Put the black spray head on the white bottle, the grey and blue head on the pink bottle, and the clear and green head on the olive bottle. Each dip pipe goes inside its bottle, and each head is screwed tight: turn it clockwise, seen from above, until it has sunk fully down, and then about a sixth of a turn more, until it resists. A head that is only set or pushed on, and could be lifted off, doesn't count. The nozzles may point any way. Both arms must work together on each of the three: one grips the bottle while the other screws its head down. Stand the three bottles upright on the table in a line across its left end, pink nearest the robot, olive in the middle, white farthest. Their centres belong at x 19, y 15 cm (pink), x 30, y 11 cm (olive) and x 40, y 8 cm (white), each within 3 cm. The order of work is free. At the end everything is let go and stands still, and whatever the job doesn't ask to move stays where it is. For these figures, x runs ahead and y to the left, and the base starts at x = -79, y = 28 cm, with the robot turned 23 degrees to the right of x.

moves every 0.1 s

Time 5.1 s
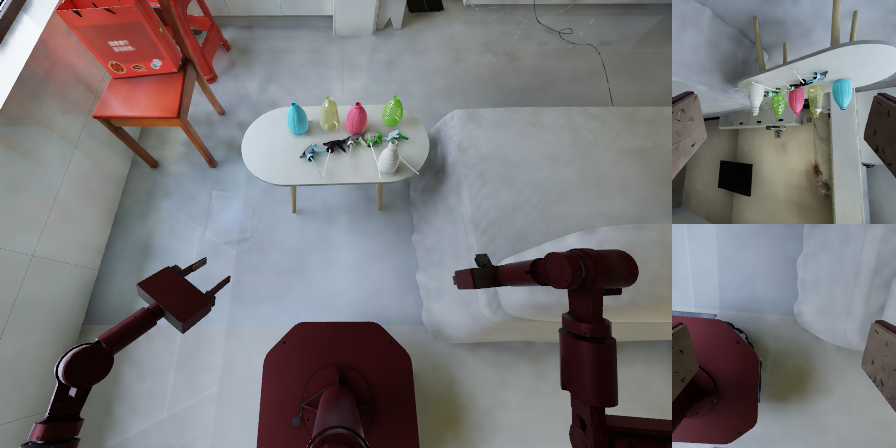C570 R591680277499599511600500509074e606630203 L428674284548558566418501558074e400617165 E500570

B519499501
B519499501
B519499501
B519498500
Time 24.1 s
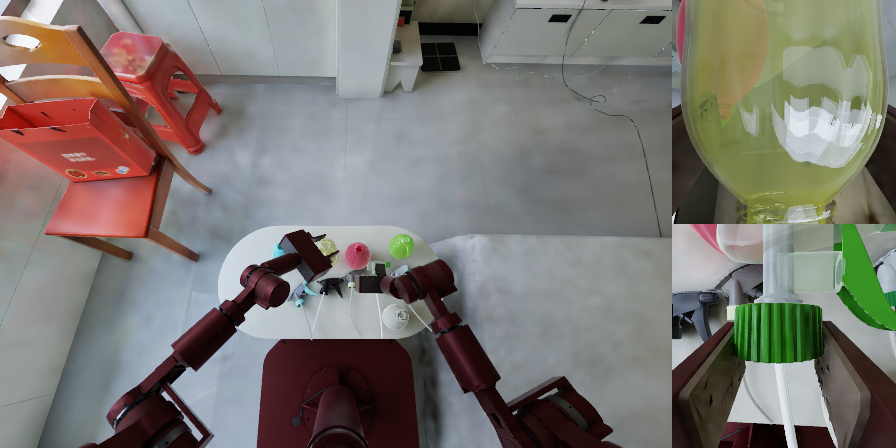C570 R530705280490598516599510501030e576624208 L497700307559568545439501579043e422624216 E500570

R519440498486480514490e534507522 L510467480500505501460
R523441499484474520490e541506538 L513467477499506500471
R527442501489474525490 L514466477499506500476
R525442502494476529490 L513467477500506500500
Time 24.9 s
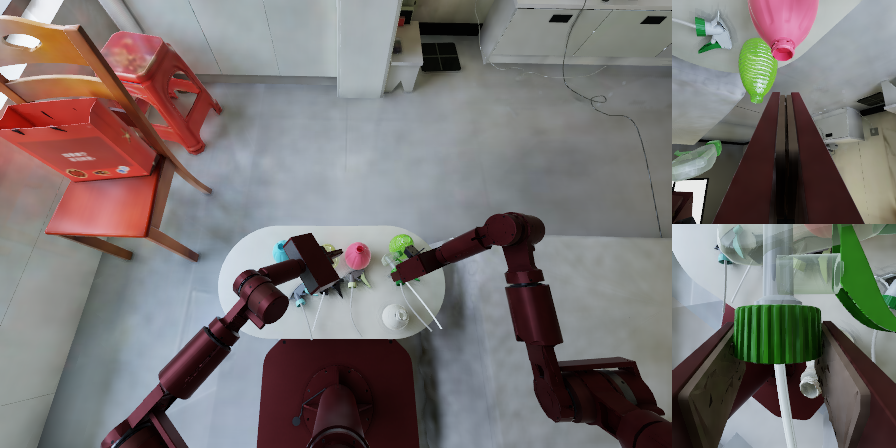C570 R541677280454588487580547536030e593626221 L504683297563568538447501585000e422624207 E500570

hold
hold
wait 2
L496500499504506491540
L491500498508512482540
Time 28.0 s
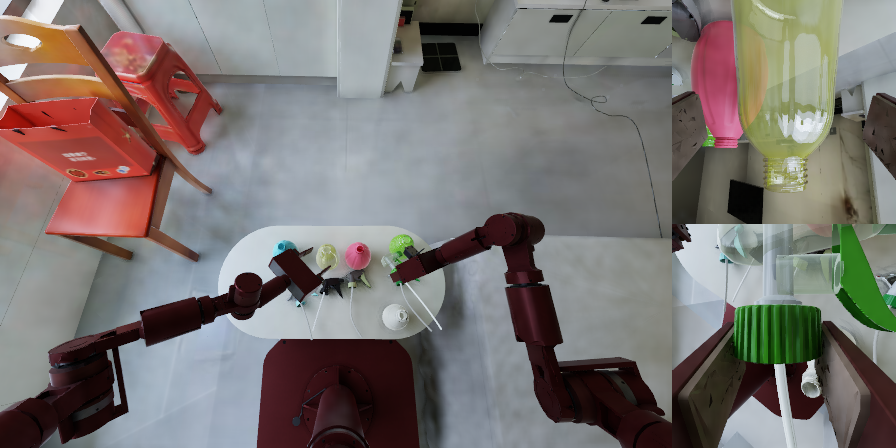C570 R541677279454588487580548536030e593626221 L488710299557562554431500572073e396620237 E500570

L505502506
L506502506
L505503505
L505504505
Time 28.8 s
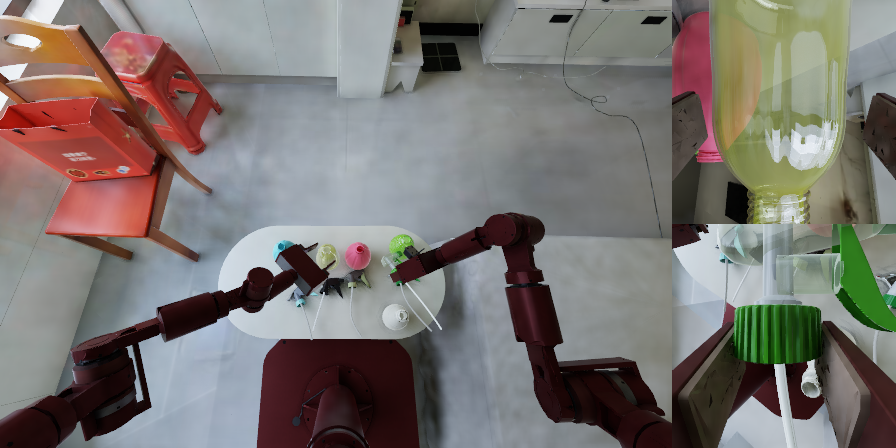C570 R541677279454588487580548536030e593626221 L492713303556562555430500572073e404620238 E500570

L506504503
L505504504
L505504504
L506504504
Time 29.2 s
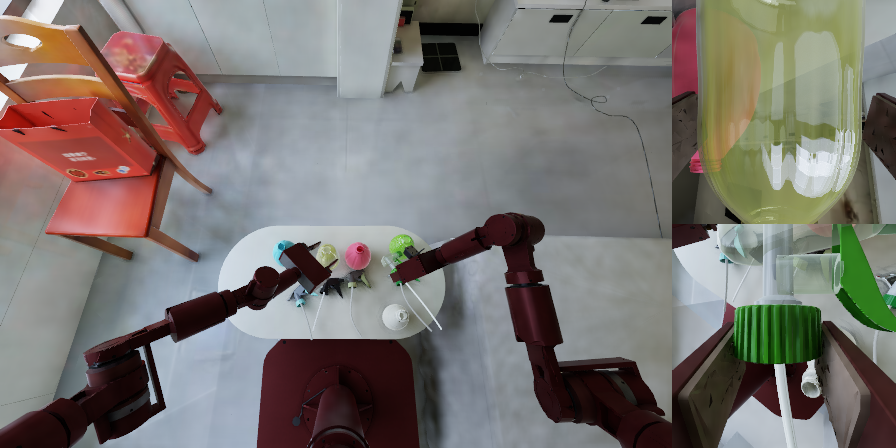C570 R541677279454588487580548536030e593626221 L494715305556562555430500572073e410621236 E500570

L505505504
L505505504
L504502501500500500460
L503500500500500500460
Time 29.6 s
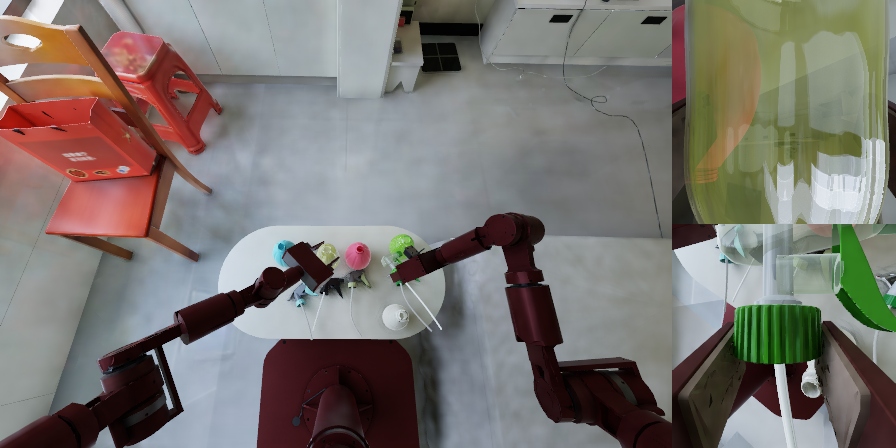C570 R541677279454588487580548536030e593626221 L496716306556562554430500572064e415621235 E500570

L500500500500500500460
L499500500500501500460
L500500500500500500460
hold
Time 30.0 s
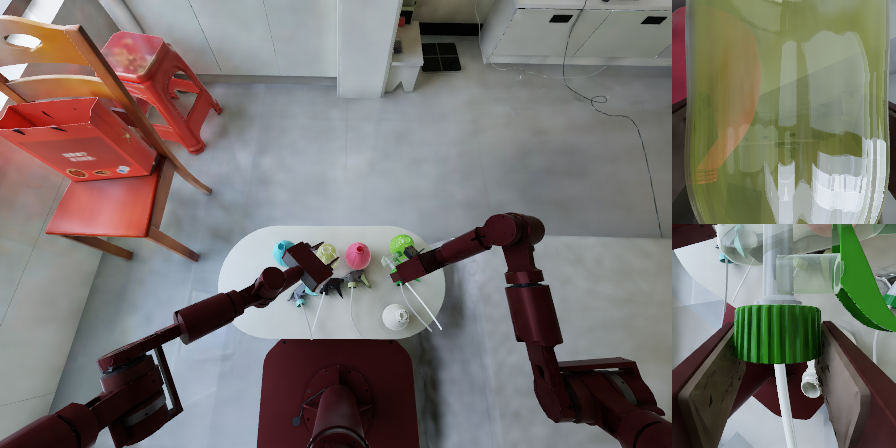C570 R541677279454588487580548536030e593626221 L496716306556562554431500572063e414621235 E500570

hold
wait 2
R501483500500499501490 L500492500
R502466500500498502490 L500484500
R506461500503491508490 L497469503500501498490
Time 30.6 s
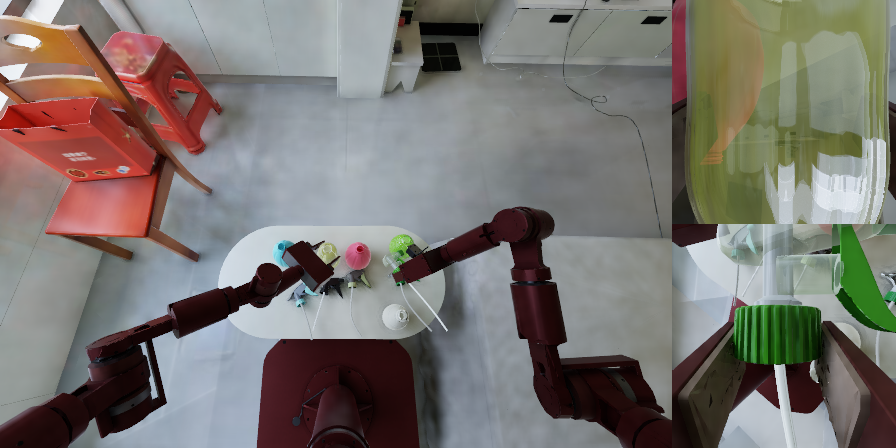C570 R541670278453587485578549537030e593626222 L496713306556562554431500572063e410620239 E500570

R509463500505485515490 L499456503501503496490
R513466501507483520490 L499444505503506493490
R515468501509482522490 L501436505505510490490
R517469500511483524490 L504433505506512489490
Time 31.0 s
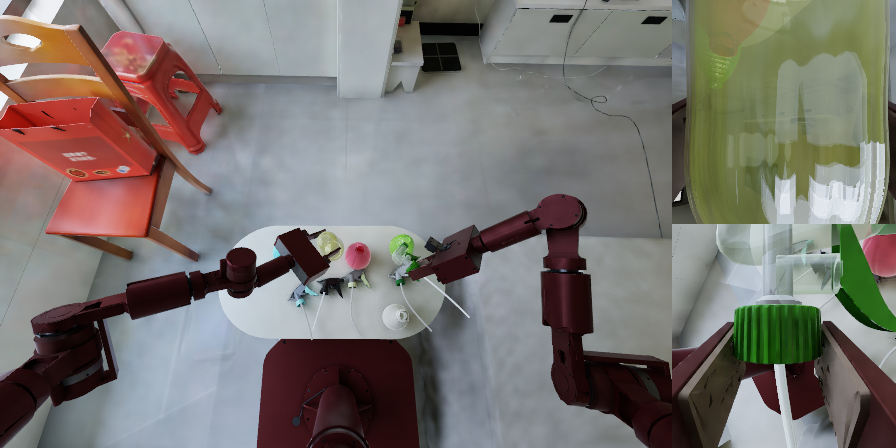C570 R545655278435573479550562561030e601625226 L497690307568553551438504578063e391614249 E500570

R517469501512485526490 L506433504506513490490
R518471501514488526490 L512439497506515492490
R518472501515491527490 L517444492505516494490
R518474500517495527490 L526469481503516498490e504474534
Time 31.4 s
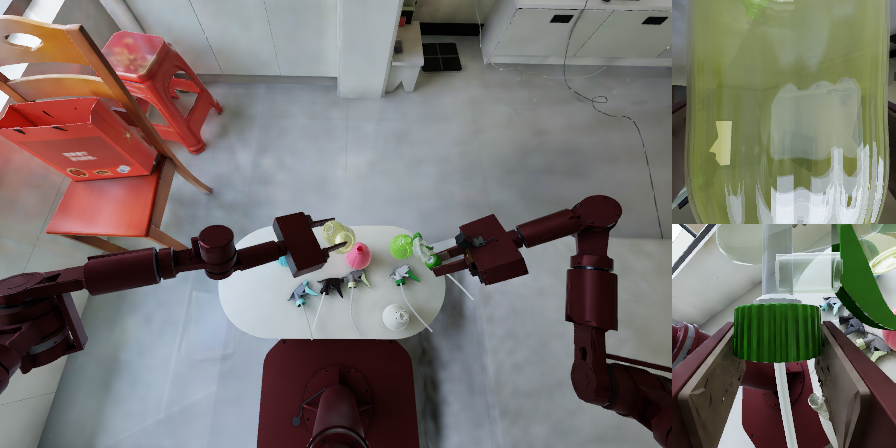C570 R553641279413545479508555583030e609624225 L504663305584540536459504591063e382603261 E500570

R518475500519498526490 L532493474503515502490
R518478500520502525490 L536518467502513507490
R518479501520504524490 L537534465499509509490
R517482501520508522490 L535544465499506510490
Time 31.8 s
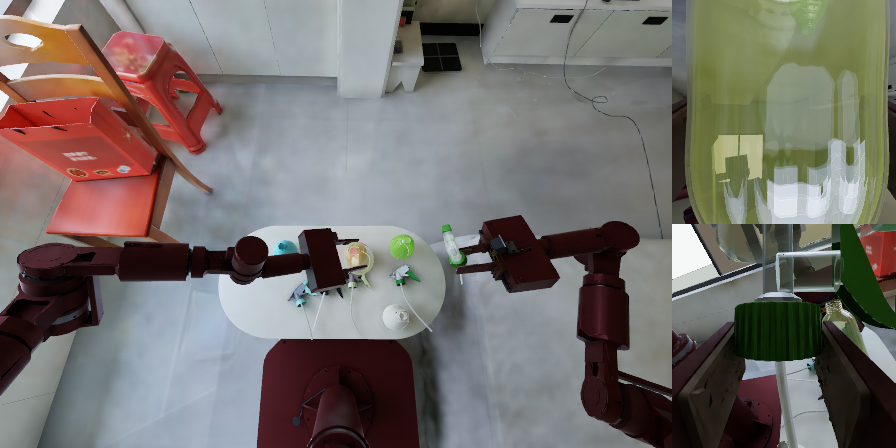C570 R561631279402515490495526596030e611624219 L518672291585548522475500597063e396599270 E500570

R516483501521511520490 L534547466498504510490
R510486500518511516490 L530542469497502510490e561495505
R505489499515511513490 L526535472498501510490e560490504
R495493498510508508490 L519514482500502506490
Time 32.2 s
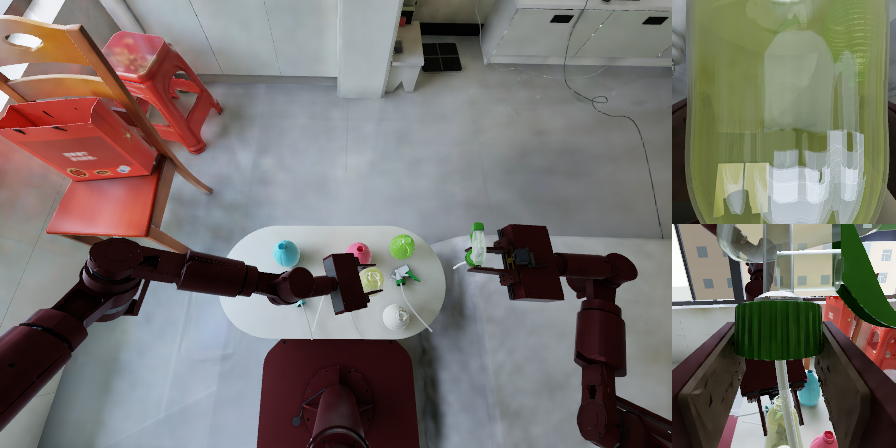C570 R565626279400494507507501600030e607625210 L530688278578561517478500598063e418597271 E500570

R487496498505505504490 L511499489499500503490
R491498499502502502490 L504496497e515486509
R498500500 L501498500e509491506
hold
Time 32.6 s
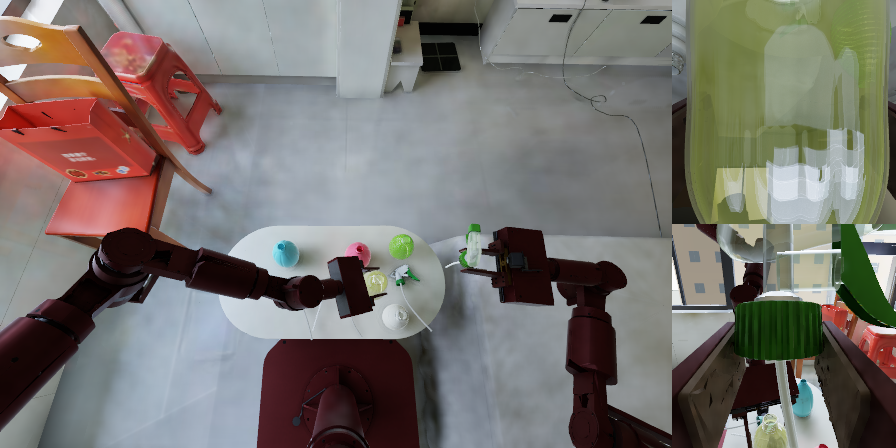C570 R562625278401491509509498600030e603626207 L531688277576562518477501597063e424594273 E500570

hold
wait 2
R478500497 L500498500
R456500494 L500496500
R440500491 L500495500
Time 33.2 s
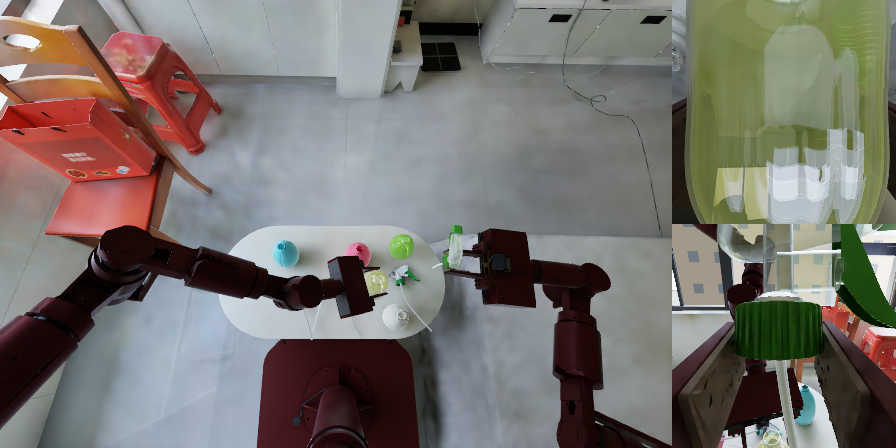C570 R550625277401490510510498599030e596626204 L531687277576562518477500597063e425592274 E500570

R434500491 L500494500e509487508
R439499492 L500494501e511485508
R447499493 L501494501
R462500495 L500494501
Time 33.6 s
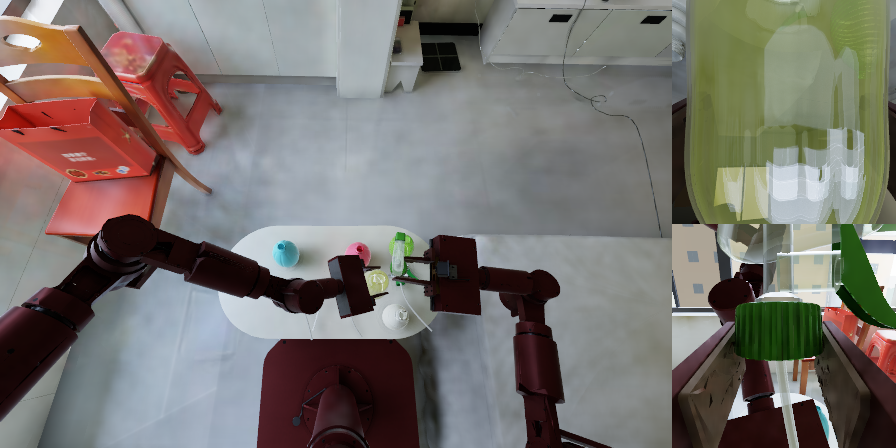C570 R526625274401490509510498600030e583624199 L531684277576562518477500597063e427588277 E500570

R473500496 L500494500
R487500498 L500494501
R496499499 L500493500e509486506
L500491500e511483508
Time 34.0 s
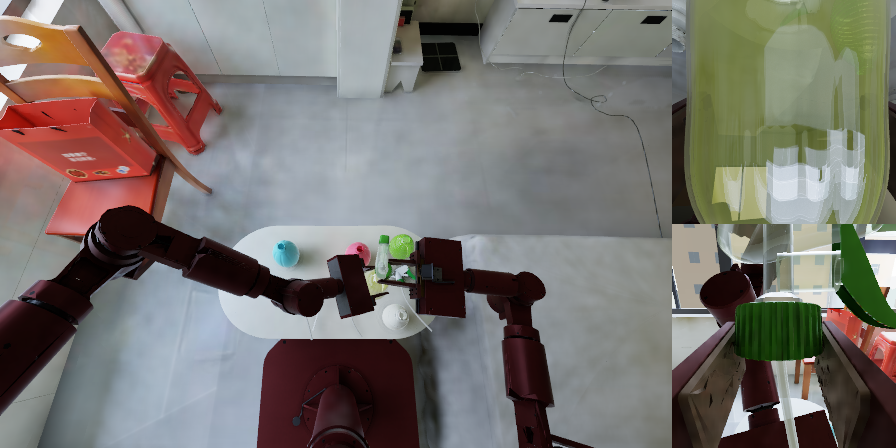C570 R521625273401490509509498600030e579623197 L531682277576562518476501597063e429585279 E500570

R500500501e507502500 L501488501
R503504501500500501490e509502501 L500490501
R506508500501500503490 L500492501
R506512501501500505490 L500492501
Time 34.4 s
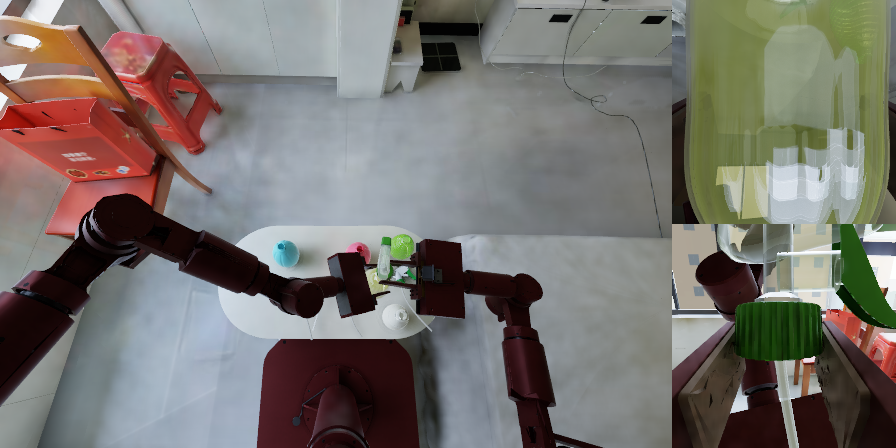C570 R522628273401488510510498599030e581624198 L531678277576562518477500597063e431580281 E500570

R507514502500500505490 L500490500e508485505
R506514502500500505490 L500490500e510483505
R506514502500500505490 L500489501
R505514503500500506490 L500490501
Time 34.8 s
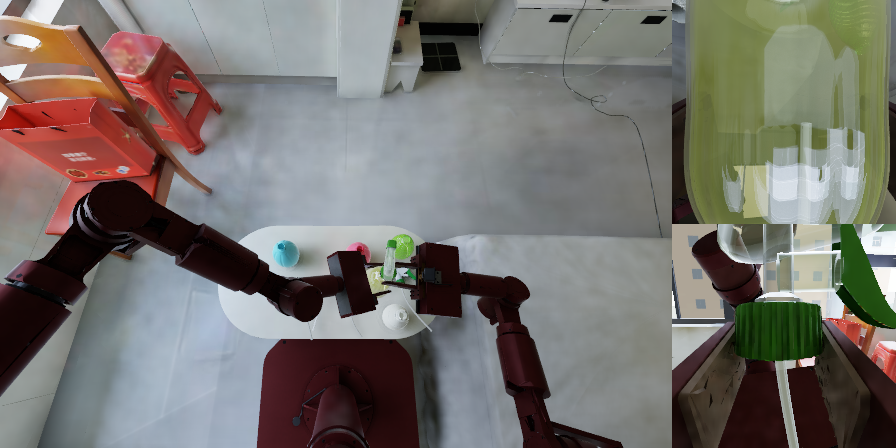C570 R525634274402480509510498599030e583625201 L531673277576562518477500597063e433574283 E500570

R505515503500500506490 L500490501
R504514503500500505490 L500490500
R503514503500500505490 L500490500e509484503
R502515505500500505490 L500490501e510483503
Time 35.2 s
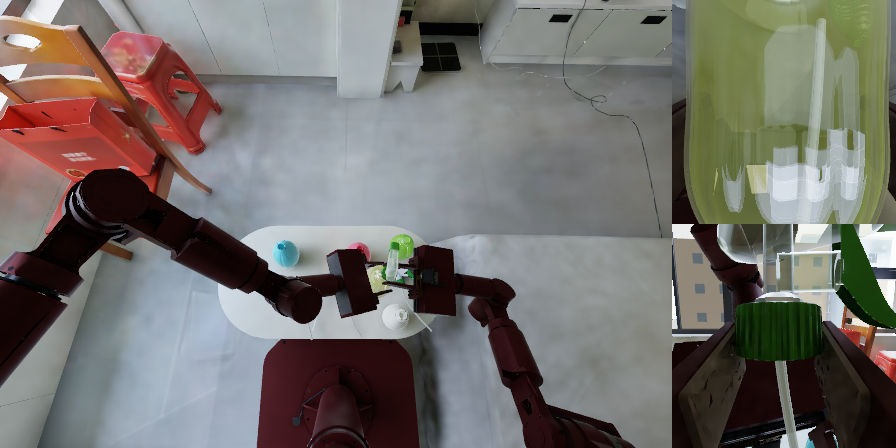C570 R526640275404472509510498599030e585625208 L531669277576562518477501597063e435569284 E500570

R501515506500500505490 L501489501
R501512505500500504490 L501491501
R501509504500500503490 L500494500
R501505503 L500497500
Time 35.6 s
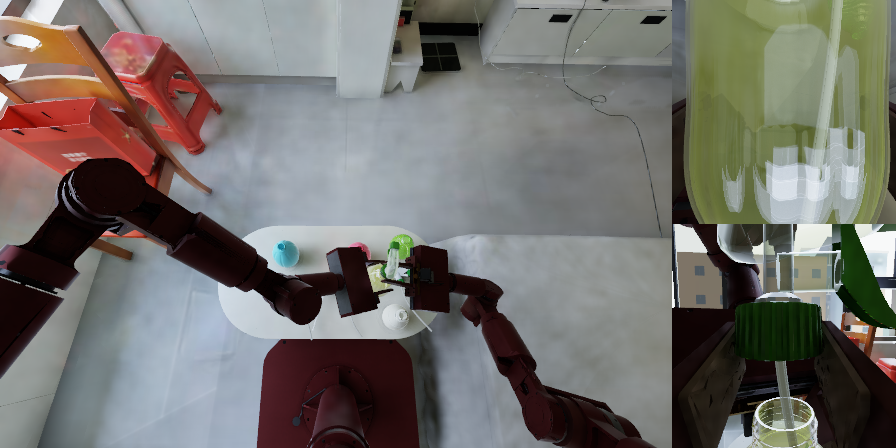C570 R527644276406466509510498599030e586625214 L531667277576562518477500597063e436566285 E500570

R501502502 Le504496500
hold
hold
hold
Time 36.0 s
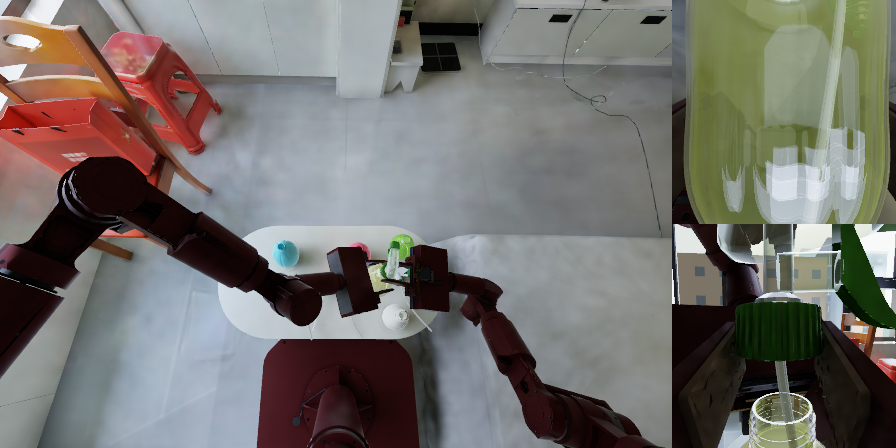C570 R527644277406466509510498599030e587625215 L532666277576562518477500597063e437565285 E500570

hold
hold
hold
R499503501
R499507502
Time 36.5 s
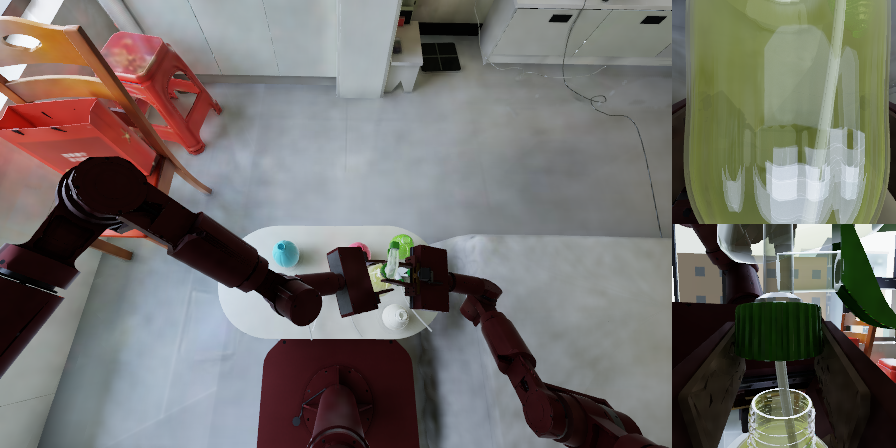C570 R527645277406466509510498599030e587625216 L532666277576562518477500597063e437565285 E500570

R499508501
R500508501
R500508501
R500509501
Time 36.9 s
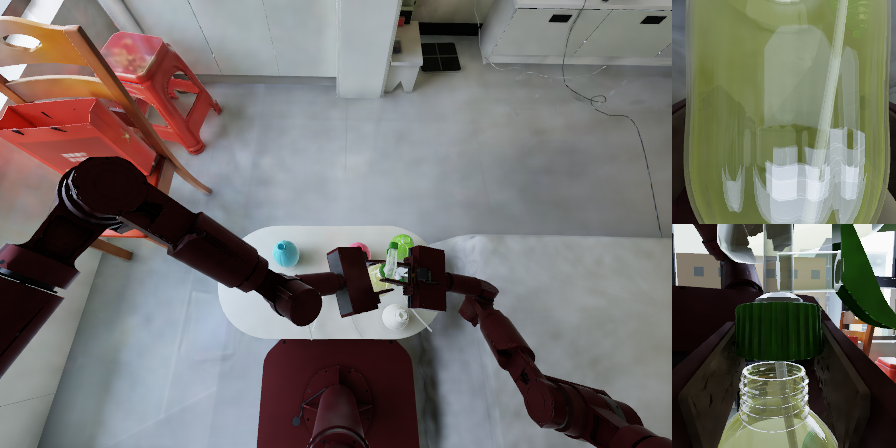C570 R527648277406466509511498599030e588625219 L532666277576562518477500597063e437565285 E500570

R500509500
R500508500
R500508501
R500508501
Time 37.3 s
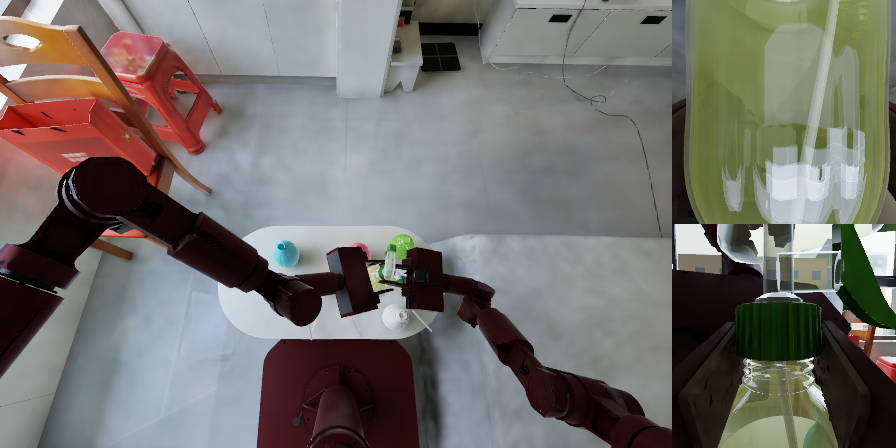C570 R526652277407465509510498599030e589625223 L531666277576562518477500597063e437565285 E500570

R500505500
R500502500
hold
hold
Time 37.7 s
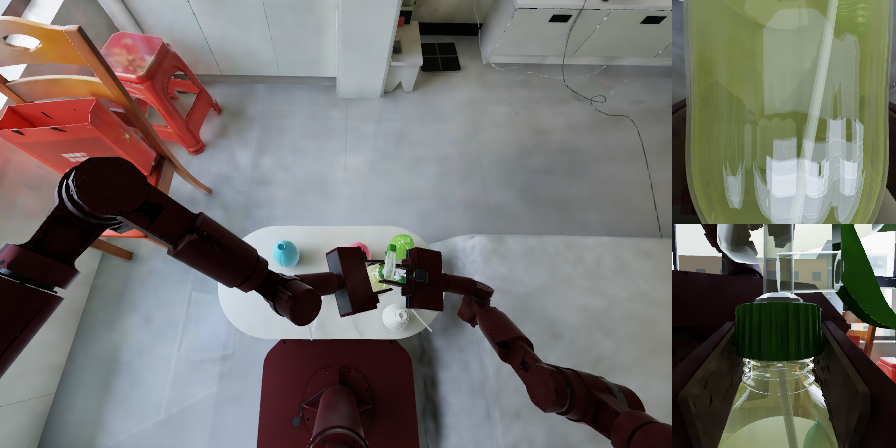C570 R526652277407465509510498600030e590625224 L531667277576563518477500597063e437565285 E500570

R500501501501500500514
R500501501501500500507
hold
R500500500500500500495
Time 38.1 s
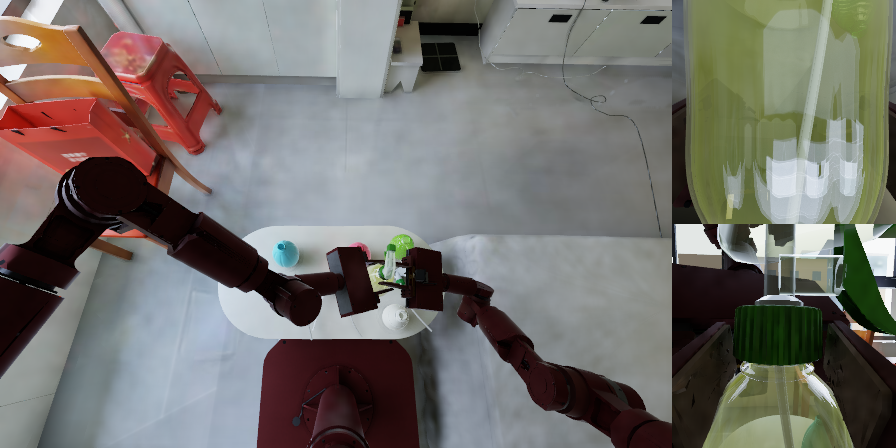C570 R527653277407465509510498599038e590625225 L531666277576562518477500597063e437565285 E500570

hold
hold
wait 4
R508501499
R516502498
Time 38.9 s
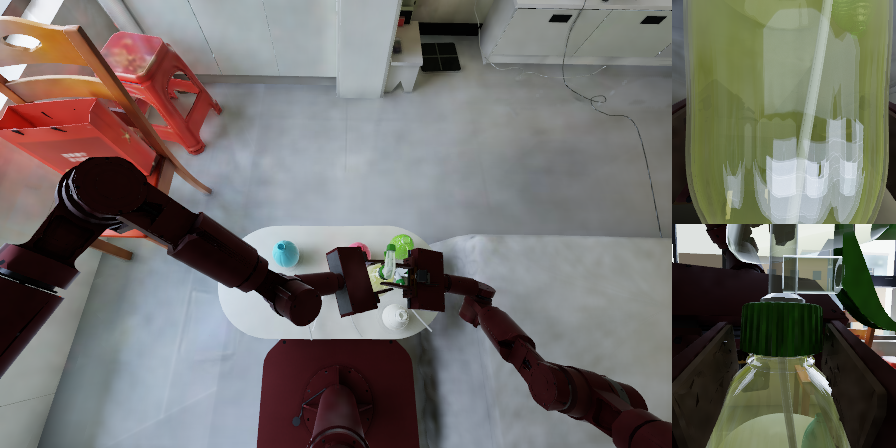C570 R529653277406466509510498599036e592625225 L531666278576562518477500597063e437565285 E500570

R529501498
R538499497
R537484497
R531468497500499499500
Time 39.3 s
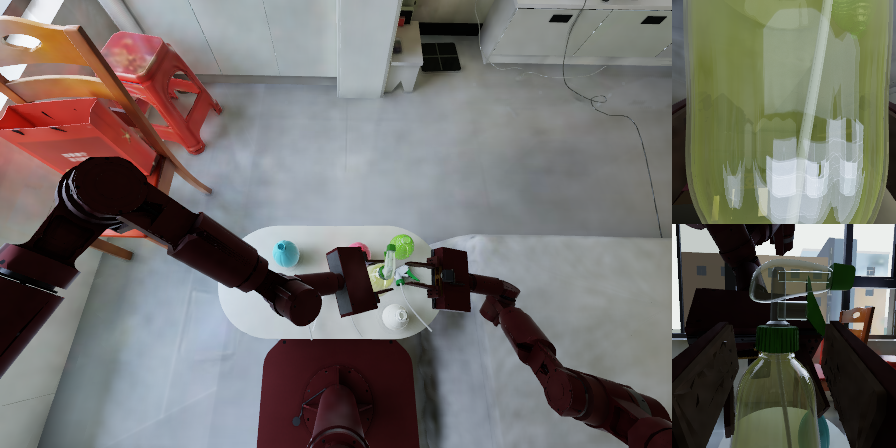C570 R543649276406466508509498600036e598625223 L531666277576562518477500597063e437565285 E500570

R515464496507488495520
R501464496514479491520
R492470498521470485505
R488478498525465481500
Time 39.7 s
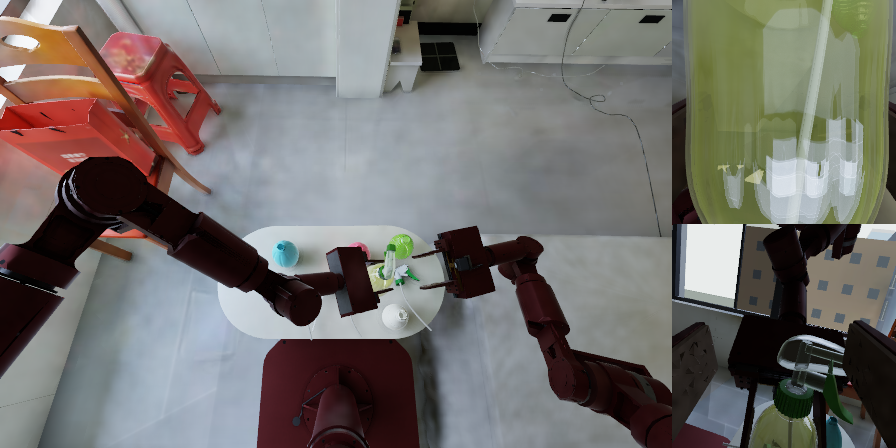C570 R542635274406485469473476593056e600624230 L531666277576562518477500597063e437565285 E500570

R488481501527466478500
R488483501527468476500
R488485501529472473500
R488487502531475472500
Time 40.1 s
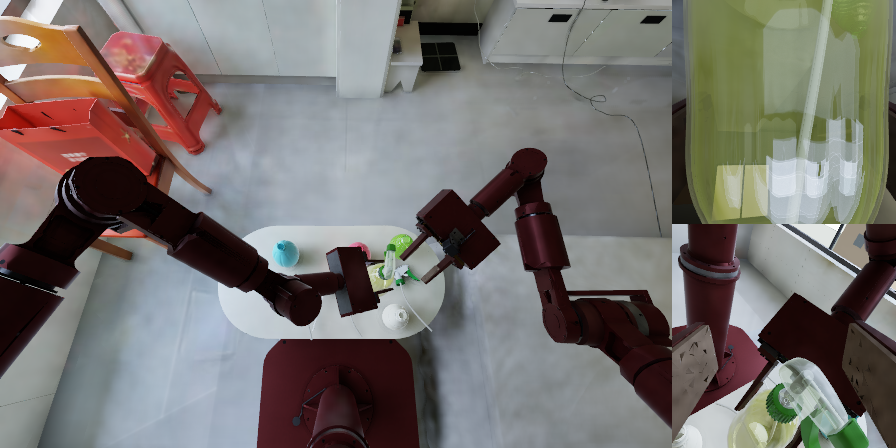C570 R537629274433537436426465557056e597616252 L531666277576562518477500597063e437565285 E500570

R488490502533479471500
R488491504535482471500
R487493504538487471500
R487494504539490472500
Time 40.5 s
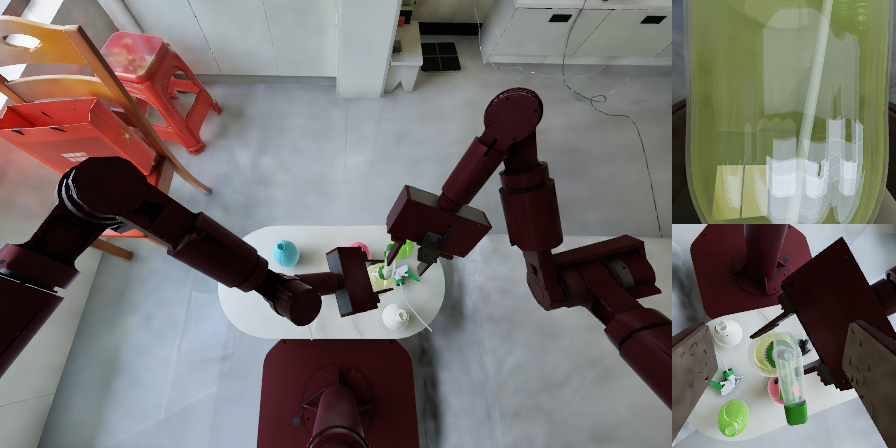C570 R532626276475588459404483522056e587608263 L531666277576562518477500597063e437565285 E500570

R488500504537494477500
R487503503534498481500
R492511502522500488500
R495517500512500494500
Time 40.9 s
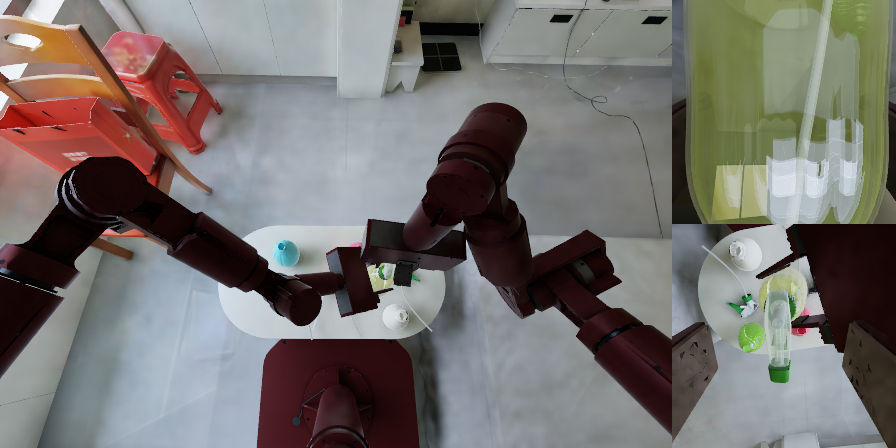C570 R528629277499600498401499514056e575607261 L531666277576562518477500597063e437565285 E500570

R499512500505500498500
R500504500
hold
hold
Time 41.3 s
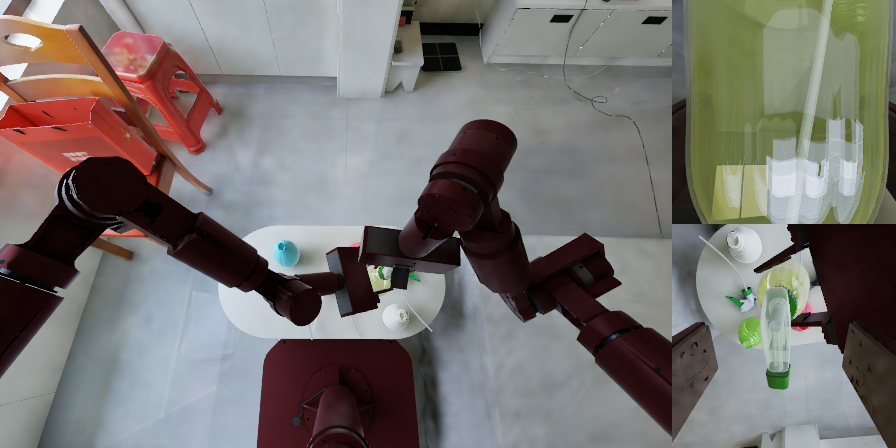C570 R528631277500600500401500514056e576609260 L531666277576562518477500597063e437565285 E500570

hold
R502510499
R503520498500499500500
R502524498
R501524499
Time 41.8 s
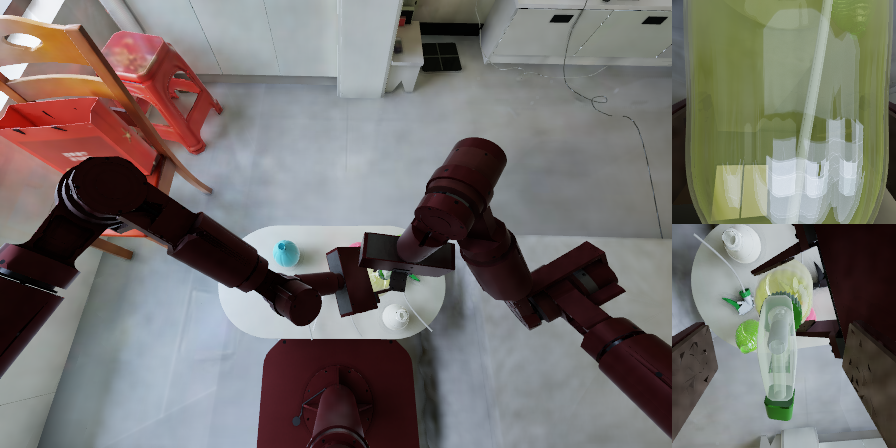C570 R529638276499600501401499514056e579612256 L531666277576562518477500597063e437565285 E500570

R501520499e501510483
R501515499e498509483
R500508499500500500460
R500502500500500500460
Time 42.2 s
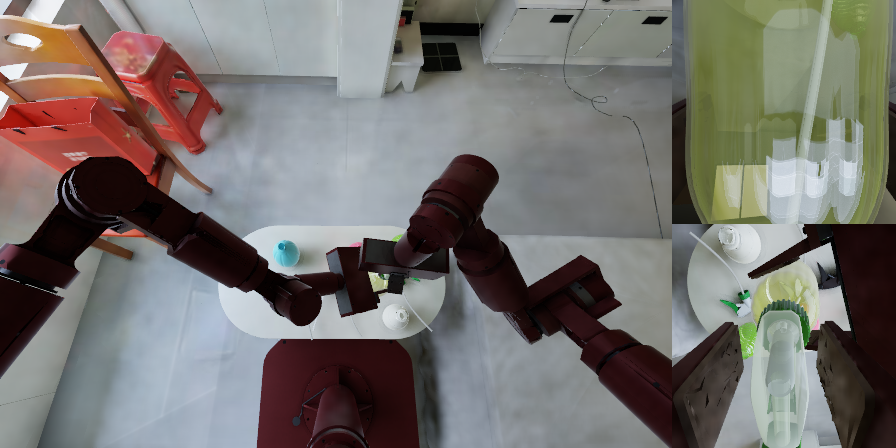C570 R529644276500600501401500513026e580615252 L531666277576562518477500597063e437565285 E500570

R500500500500500500468
R500500500500500500480
R500500500500500500483
R500500500500500500483
R500500500500500500483
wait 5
R500501500
hold
hold
hold
R500503500
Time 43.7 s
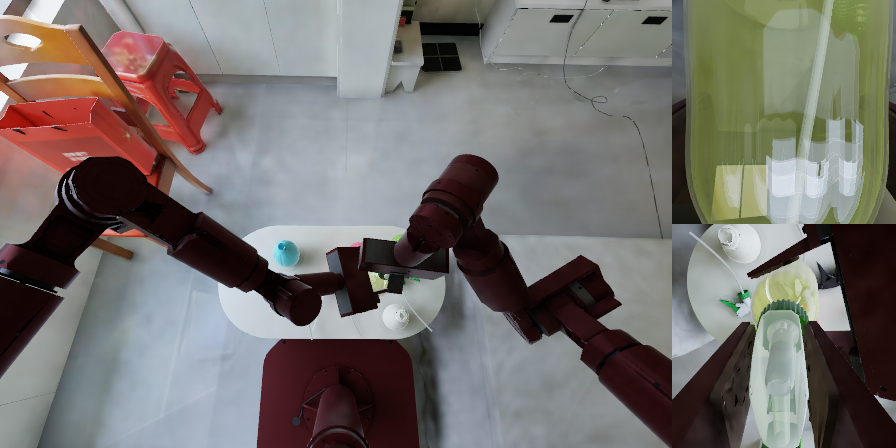C570 R529644276499600501401499513018e580615252 L531666277576562518477500597063e437565285 E500570

R500503500
R500501500500507500490
R500501500500513500490
R501501500500520500490
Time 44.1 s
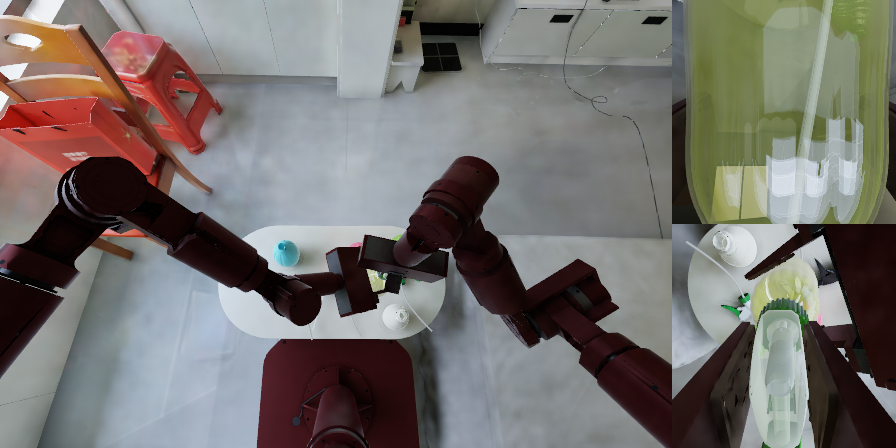C570 R529644276499600501404499526018e578616250 L531667277576563518477500597063e437565285 E500570

R501500500499525500490
R500500499499525499490e486503485
R500500499500525499490e486503484
R500501499500526500490
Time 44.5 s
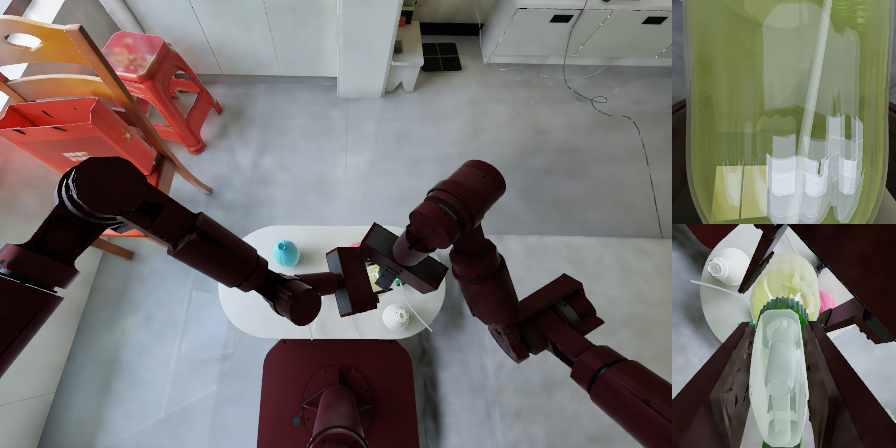C570 R529644276500600500420499560018e573617244 L531667277576563518477500597063e437565285 E500570

R500501500500525500490
R500500500500525500490
R500500499500525500490
R500501499500525500490
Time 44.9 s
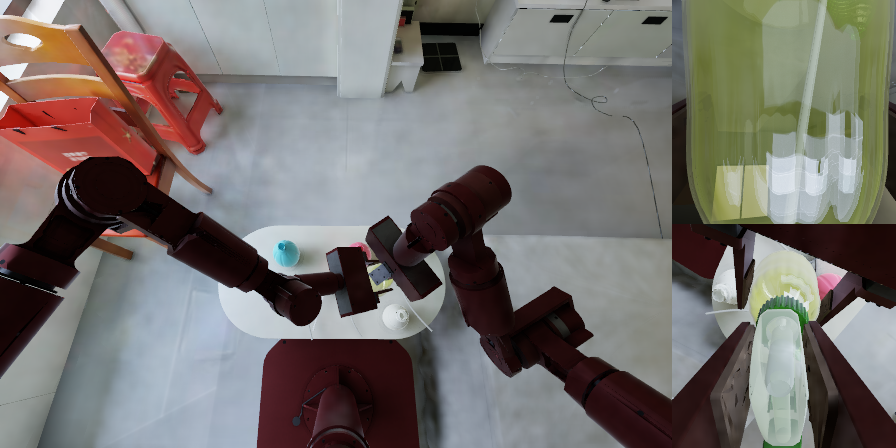C570 R529644276500600501448499586018e569617239 L531666277576562518477500597062e437565285 E500570

R500501499500525500490
R500500500500525500490
R500501500500526500490
R500502499500526500490e497500495
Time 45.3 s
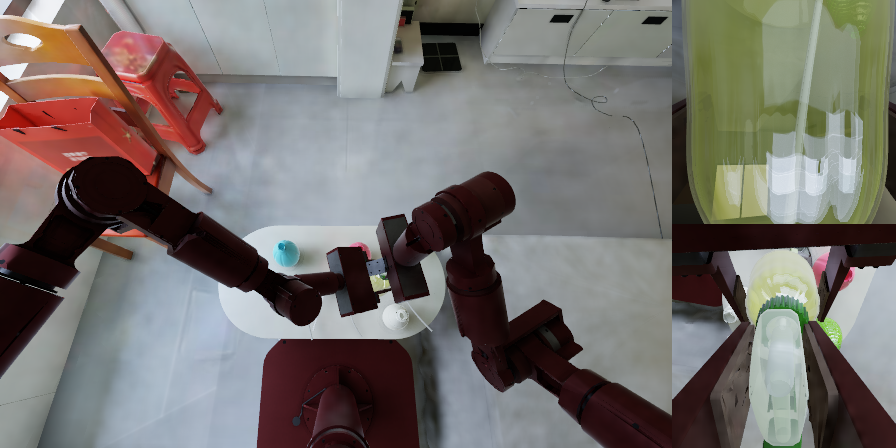C570 R529645277500600501480499598018e566617235 L531666277576562518477500597062e437565285 E500570

R500502499499525500490e499501497
R500502500500524500490
R500502500500525500490
R500501499500525500490
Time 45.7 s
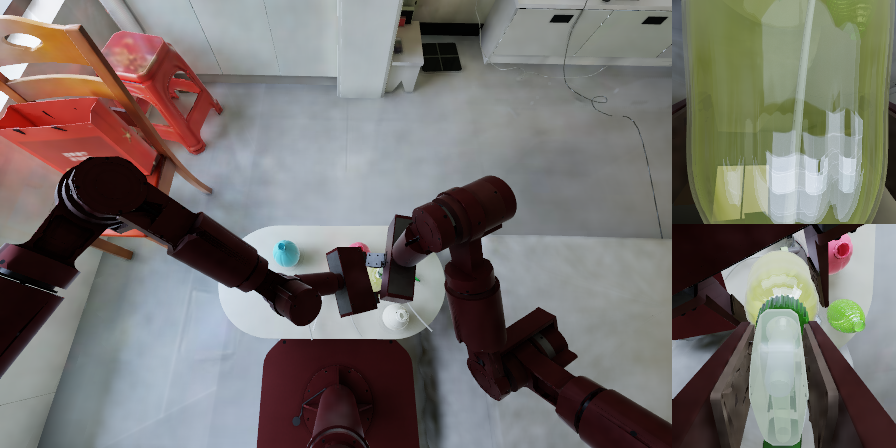C570 R529645277499600501522499597018e563617232 L531667277576562518477500597062e437565285 E500570

R500501499500525500490e499500497
R500501499500526500490e502501500
R501501500500525500490
R500500500500526500490
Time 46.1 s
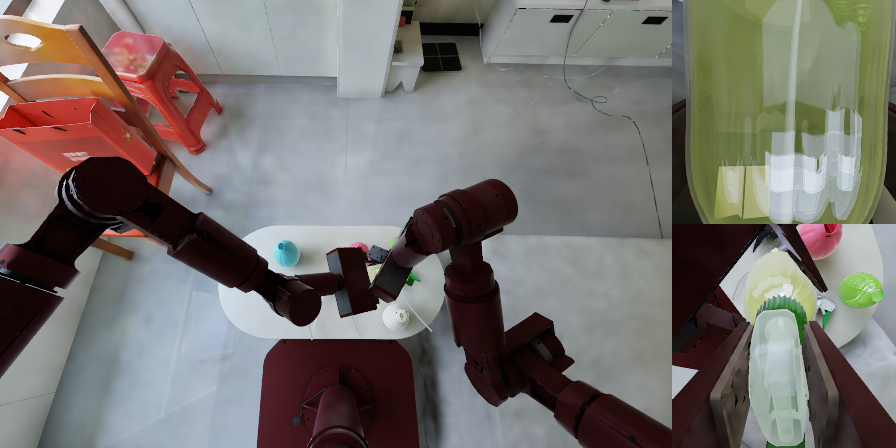C570 R528645276499600501556500583018e562617230 L531667277576562518478500597062e437565285 E500570

R500500500500526500490
R500500500500500500490
R500500500500500500490
R501500501500506500490
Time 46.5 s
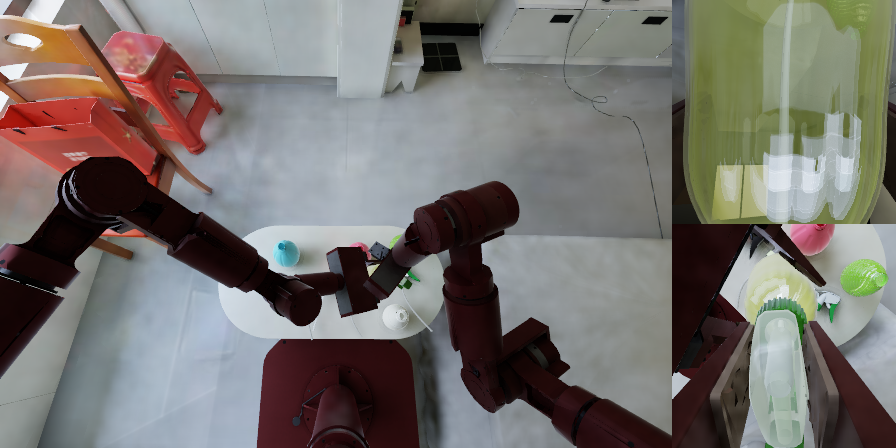C570 R528645277499600501566500575018e560616229 L531666277576562518477500597062e437565285 E500570

R500500500500504500490
R501500500500506500490
R501501500500511500490
R500501500500517500490
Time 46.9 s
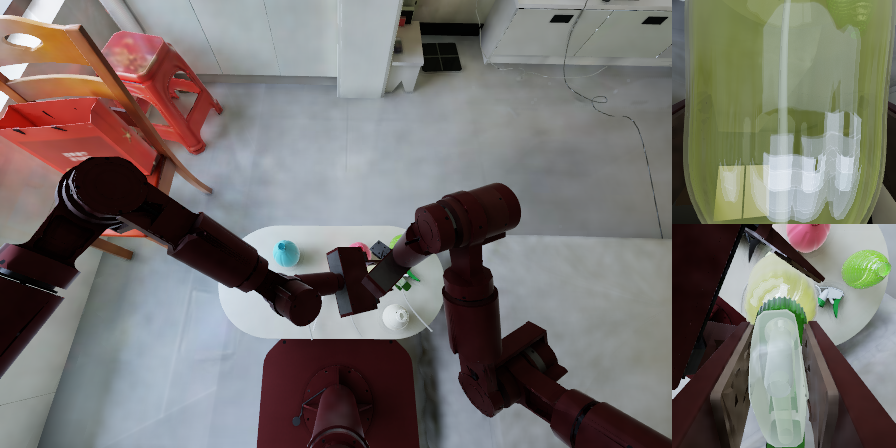C570 R528645277499600501575500567018e558616228 L531666277576562518478499597062e437565285 E500570

R500501500500521500490e504501504
R501501500500522500490e507503507
R501501500500521499490
R500500500500521499490
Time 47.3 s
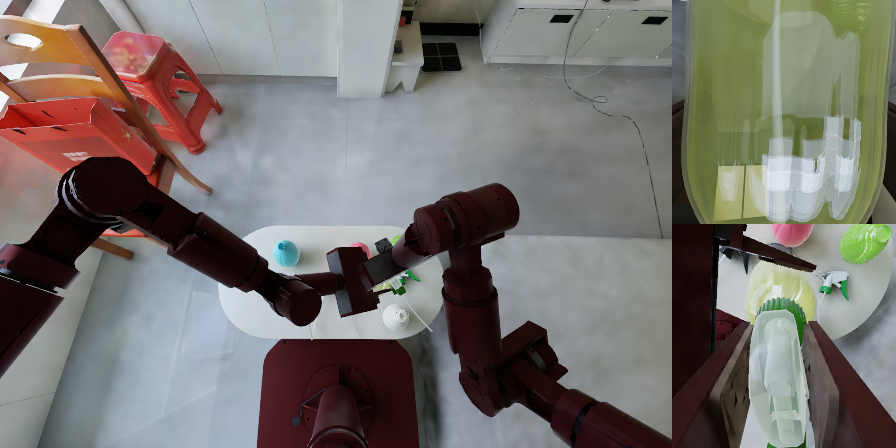C570 R528646277499600501591500541018e559616228 L531666277576562518478499597062e437565285 E500570

R501500500500522500490e501500501
R500500500500500500490
R500500500500500500490
R501500500500506500490
